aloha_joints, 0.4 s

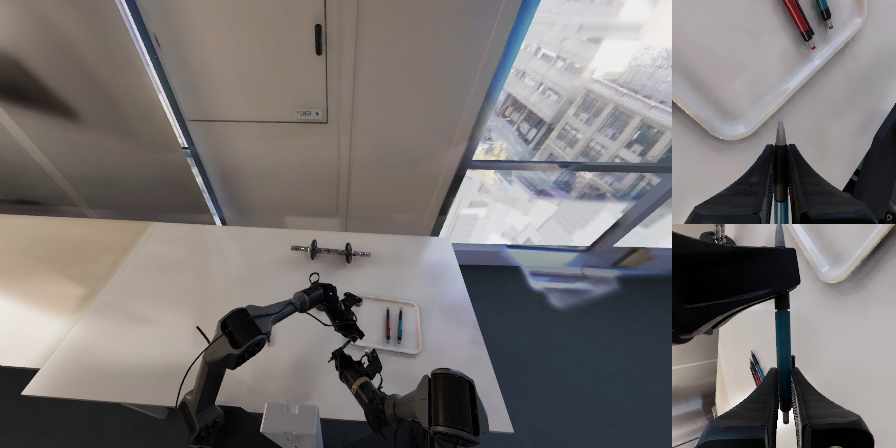R joints 80 93 -16 53 -49 71, 184 -37 83, 70 51 -49, -34 -36 -87, 9. L joints -45 118 -86 -37 55 17, 246 -86 82, -20 -45 -87, -60 -64 47, 9. Camera -100 -42 952, 71 4 -71, 6 -100 1
[-0.788, 2.067, -1.499, -0.653, 0.962, 0.301, 0.09, 1.403, 1.626, -0.273, 0.920, -0.863, 1.241, 0.09]

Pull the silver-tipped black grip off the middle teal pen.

[-0.784, 2.059, -1.495, -0.662, 0.939, 0.305, 0.00, 1.464, 1.649, -0.297, 0.974, -0.878, 1.222, 0.00]
